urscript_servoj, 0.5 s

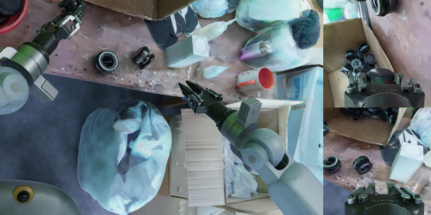R joints -2 11 -55 111 81 -23 11, 505 -286 110, 61 27 -75, 42 -91 1, 25. L joints 24 -53 40 -84 55 18 -1, 636 37 70, 85 -47 -25, -4 40 -91, 61. Camera 255 240 858, 19 -51 -84, 8 -84 53
servoj([-0.0345, 0.1929, -0.9605, 1.9330, 1.4125, -0.4080, 0.1856]) # right
rq_move(193) # right
servoj([0.4271, -0.9211, 0.7044, -1.4615, 0.9646, 0.3133, -0.0211]) # left
rq_move(104) # left

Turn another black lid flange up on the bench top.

servoj([0.0037, 0.3744, -0.9355, 1.8719, 1.3948, -0.5116, 0.1920]) # right
rq_move(191) # right
servoj([0.2044, -0.8934, 1.0354, -1.4641, 1.8484, 0.3393, 0.3313]) # left
rq_move(206) # left
